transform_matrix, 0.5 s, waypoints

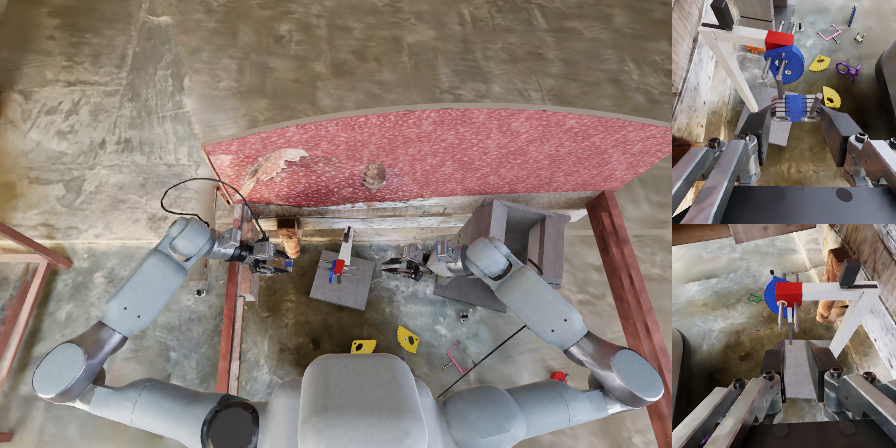R 395 -117 466, 14 75 -65, 98 -18 0, 18. L 403 163 476, -1 -71 -71, -100 2 -1, 40. Camera 53 30 1549, 40 -1 -91, -1 -100 0
right matrix: 0.117 0.984 0.137 0.395 0.638 -0.180 0.749 -0.117 0.761 0.000 -0.649 0.466; gripper: 0.018
left matrix: -0.021 -1.000 -0.008 0.403 -0.706 0.021 -0.707 0.163 0.707 -0.009 -0.707 0.476; gripper: 0.040

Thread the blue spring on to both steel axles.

right matrix: 0.117 0.984 0.136 0.395 0.638 -0.179 0.749 -0.116 0.761 -0.001 -0.649 0.465; gripper: 0.019
left matrix: -0.111 -0.988 -0.106 0.425 -0.700 0.154 -0.697 0.125 0.705 -0.003 -0.709 0.427; gripper: 0.000
